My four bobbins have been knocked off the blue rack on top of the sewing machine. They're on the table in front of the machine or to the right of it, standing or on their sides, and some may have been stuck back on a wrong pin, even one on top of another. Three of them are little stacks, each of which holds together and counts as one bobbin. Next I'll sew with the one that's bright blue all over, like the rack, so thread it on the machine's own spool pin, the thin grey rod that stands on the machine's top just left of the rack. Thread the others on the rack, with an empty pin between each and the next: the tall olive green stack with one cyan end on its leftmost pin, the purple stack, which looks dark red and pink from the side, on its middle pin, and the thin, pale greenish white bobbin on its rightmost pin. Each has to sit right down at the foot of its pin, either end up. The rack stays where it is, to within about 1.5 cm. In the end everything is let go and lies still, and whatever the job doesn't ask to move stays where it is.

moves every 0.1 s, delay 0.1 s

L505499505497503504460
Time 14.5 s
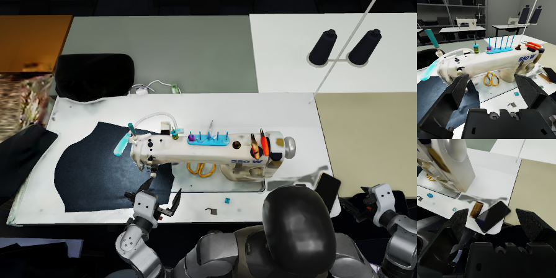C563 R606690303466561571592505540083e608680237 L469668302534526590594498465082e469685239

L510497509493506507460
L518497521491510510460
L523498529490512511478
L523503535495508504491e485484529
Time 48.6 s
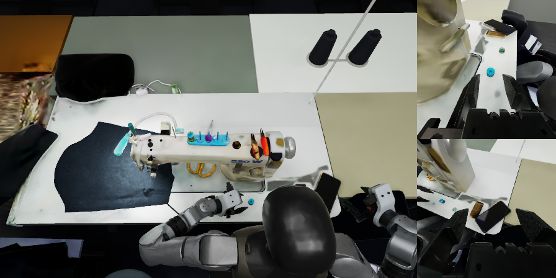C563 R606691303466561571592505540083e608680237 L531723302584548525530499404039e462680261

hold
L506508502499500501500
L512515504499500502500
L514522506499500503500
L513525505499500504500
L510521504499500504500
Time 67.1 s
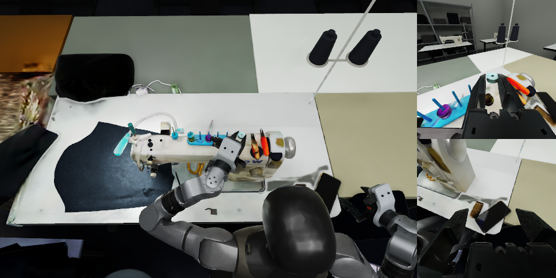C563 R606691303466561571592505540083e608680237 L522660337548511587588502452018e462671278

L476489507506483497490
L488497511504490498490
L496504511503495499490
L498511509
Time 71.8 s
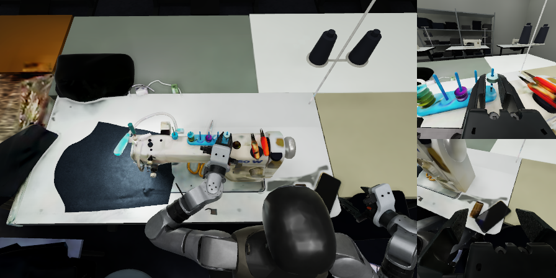C563 R606691303466561571592505540083e608680237 L511669342523502597597499477018e465682272

L500508501501500501514
L500503500501500500508
L501501500500500500506
hold
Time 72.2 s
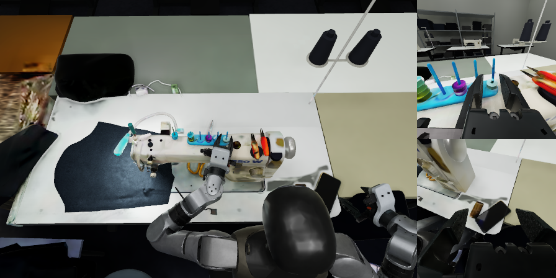C563 R606691303466561571592505540083e608680237 L511672342523501597597500477027e465684270

hold
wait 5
L497498488
L493496475
L492492470501501500513
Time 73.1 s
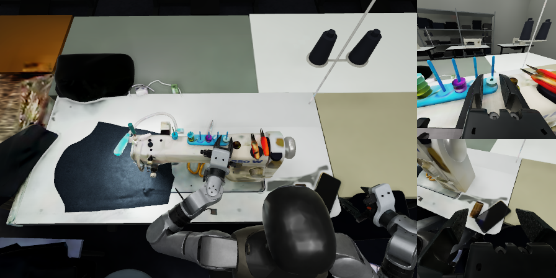C563 R606691303466561571592505540083e608680237 L510673340523503597597500477026e465683268

L494488474503501499513
L498489485504501499508
L501492493503501498500
L502495497502500497500
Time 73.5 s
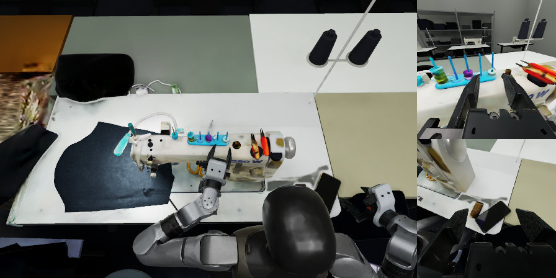C563 R606691303466561571592505540083e608680237 L508672333523503597597501477039e459676261

L501498498
L502498498
L502498498
L501498499
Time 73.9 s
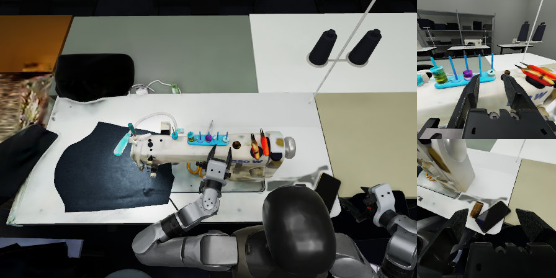C563 R606691303466561571592505540083e608680237 L508671332523502597597500477039e459675261

L502498498
L501499499
L501499499
hold
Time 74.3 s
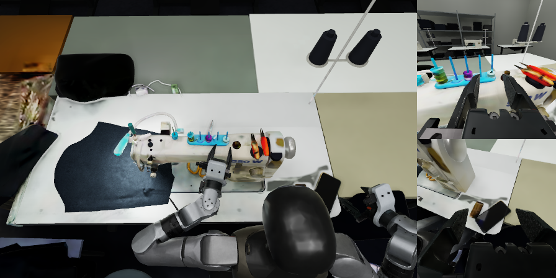C563 R606691303466561571592505540083e608680237 L508671332523501597597500477039e459674261

Le501503499
Le501504498
hold
L502500499
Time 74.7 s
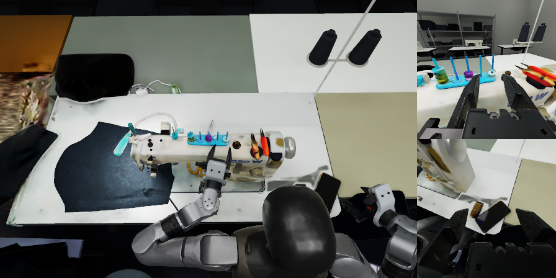C563 R606691303466561571592505540083e608680237 L508671332522501598598500478039e459675261

L502500498
L502500498
L502499499
L502499499
L502499499
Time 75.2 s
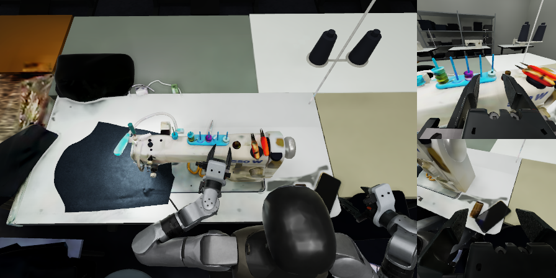C563 R606691303466561571592505540083e608680237 L508671332522501597597500478039e459675261

L502500499
L502500499
L501499499
L501498499
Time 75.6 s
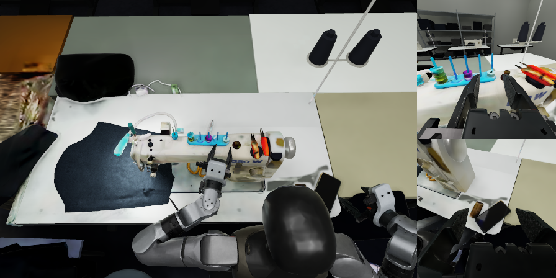C563 R606691303466561571592505540083e608680237 L508671332523502597597500477039e459675261

L501498499
L501498499
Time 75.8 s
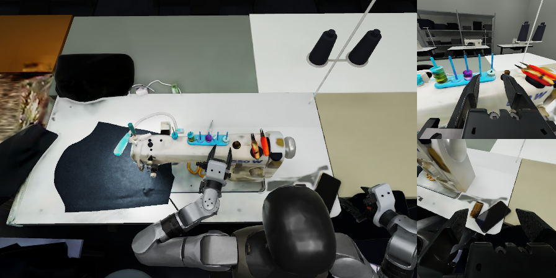C563 R606691303466561571592505540083e608680237 L508671332523502597597500477039e459675261

done
